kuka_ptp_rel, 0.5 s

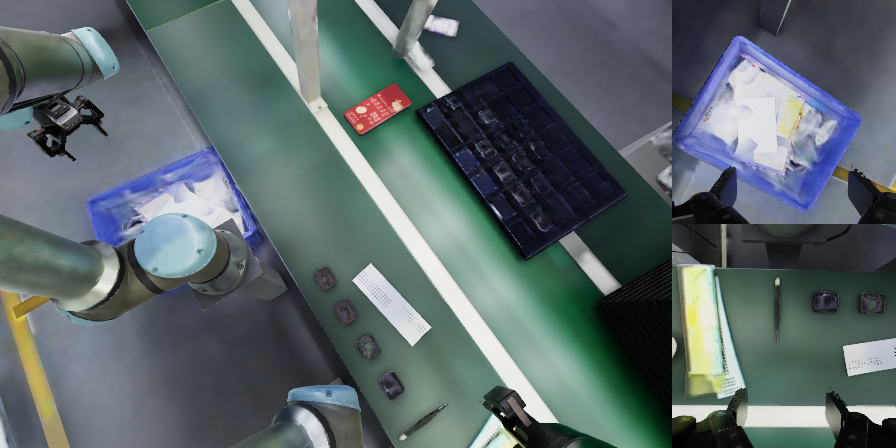R joints 64 -121 127 -96 -90 -25, 300 -260 225, 0 0 -100, 0 100 0, 66. L joints 174 -84 128 -129 -83 -31, -127 678 46, -14 -7 -99, -89 -42 16, 88. Camera 175 11 765, 14 22 -96, 84 -54 0

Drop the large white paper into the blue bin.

R: GRIP(66.3)
L: PTP_REL {A1 -0.12, A2 -1.03, A3 0.01, A4 0.99, A5 -0.26, A6 0.03}
